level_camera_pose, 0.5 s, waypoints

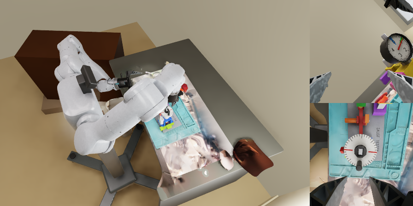R 80 884 596, 0 100 0, 90 0 44, 31. L -79 913 820, 97 -24 1, 16 64 -75, 82. Camera 1118, 0 82 57, 100 0 0
R520721399500600500590500544031 L480728455597476501516564425082

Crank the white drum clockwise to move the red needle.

done
